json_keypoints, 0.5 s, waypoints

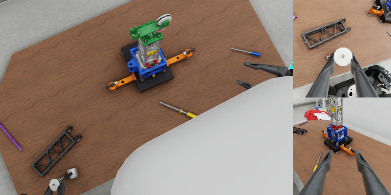R 208 -201 163, 75 65 -12, 65 -76 2, 35. L 184 231 100, 67 -44 -60, -23 -89 40, 23. Camera 151 45 817, 15 -8 -99, -45 -89 0
{"right": {"points": [117.5, -278.3, 178.0, 189.6, -179.6, 162.7, 225.8, -221.6, 163.8]}, "left": {"points": [104.0, 284.1, 172.1, 179.3, 212.1, 108.7, 189.1, 250.5, 91.4]}}

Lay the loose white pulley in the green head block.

{"right": {"points": [125.6, -159.1, 113.7, 155.9, -41.0, 132.5, 205.1, -68.8, 140.7]}, "left": {"points": [130.9, 204.8, 174.4, 177.9, 98.6, 142.5, 184.5, 108.2, 126.4]}}
